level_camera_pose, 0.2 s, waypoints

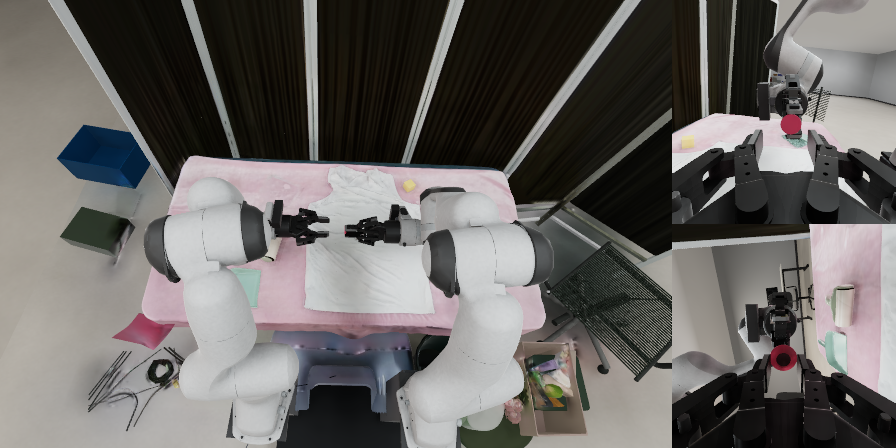R 68 961 532, -100 4 2, 3 99 -11, 26. L -17 961 548, 100 0 -2, -2 -9 -100, 45. Camera 1164, 2 86 50, 100 -2 0
R517740383400504502503599489026 L496740387600500498498491400045

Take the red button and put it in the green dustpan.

R515740385400500502500600491000
